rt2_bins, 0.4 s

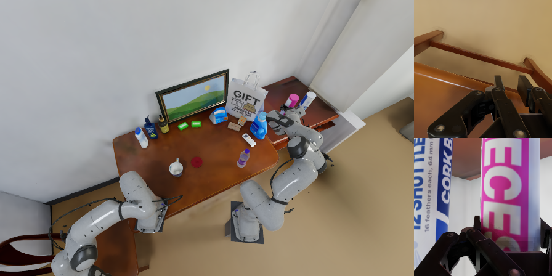R 789 -629 209, 88 -22 -41, 24 97 0, 66. L -520 609 -327, -2 7 -100, -67 74 6, 27. Camera -197 -36 1244, 52 2 -85, 7 -100 2

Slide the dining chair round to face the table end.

0 128 128 128 128 128 128 97 133 130 114 128 127 128 254
